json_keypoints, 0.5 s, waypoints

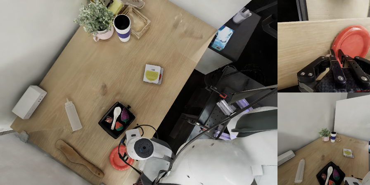R 456 437 18, 4 35 -93, 8 93 36, 16. Camera 537 194 902, 4 -7 -100, -86 -51 0
{"arm": {"points": [450.9, 394.8, 130.2, 454.7, 420.6, 11.7, 457.8, 454.1, 24.5]}}

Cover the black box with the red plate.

{"arm": {"points": [450.0, 393.8, 162.0, 454.2, 426.9, 46.2, 455.9, 445.7, 53.4]}}
